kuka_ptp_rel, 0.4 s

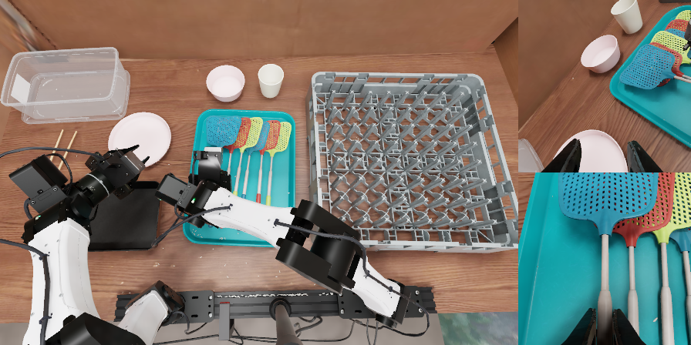R joints 63 132 99 -39 42 61, 334 148 63, 71 -7 -70, -8 -100 3, 9. L joints 34 73 45 -21 57 78, 326 297 211, 77 -50 -40, -64 -58 -50, 30. Camera 70 35 793, 33 0 -94, -2 -100 -1

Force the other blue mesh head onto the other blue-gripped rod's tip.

R: PTP_REL {A1 -0.16, A2 2.09, A3 -3.70, A4 6.68, A5 -0.40, A6 -0.90}
R: GRIP(0.0)
L: PTP_REL {A1 0.07, A2 -0.09, A3 0.03, A4 -0.25, A5 -0.29, A6 0.08}
L: GRIP(30.3)
